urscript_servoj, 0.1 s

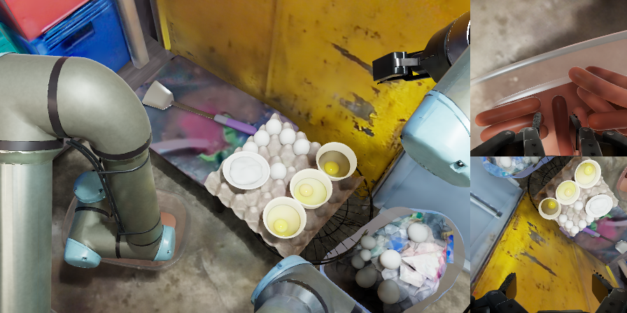R joints 45 -127 111 -96 -71 -42, 371 -264 727, 48 -1 -88, -2 100 -2, 87. L joints 83 -34 138 -193 -92 26, 359 292 67, -3 -1 -100, 52 85 -3, 36. Camera -17 16 1232, 46 -3 -89, -4 -100 1
servoj([0.7892, -2.2209, 1.9327, -1.6671, -1.2442, -0.7299]) # right
rq_move(1) # right
servoj([1.4548, -0.6000, 2.4136, -3.3609, -1.5996, 0.4481]) # left
rq_move(151) # left

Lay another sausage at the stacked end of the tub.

servoj([1.4730, -0.5500, 2.4186, -3.4433, -1.5843, 0.3189]) # left
rq_move(150) # left
